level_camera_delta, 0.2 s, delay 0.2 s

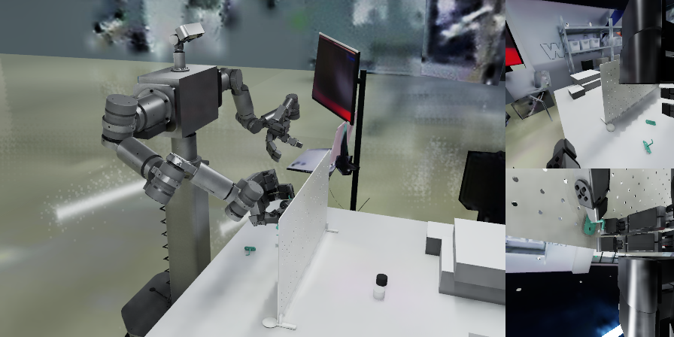R 142 686 1584, 97 -15 -19, -7 58 -81, 13, tips -109 -57 137, -101 -70 134, -77 -84 132, -51 -80 42, -35 -101 42. L 196 675 2187, 87 39 -31, -19 -32 -93, 168, tips -105 4 160, -204 187 112, -182 211 113, -47 84 41, -29 104 40. Camera 1015, 0 34 94, 100 0 0

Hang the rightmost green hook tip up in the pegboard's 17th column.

R501502501500500501498t500500500i500500500r500500500l500500500 Lt500500500i500500500m500500500r500500499l500500499
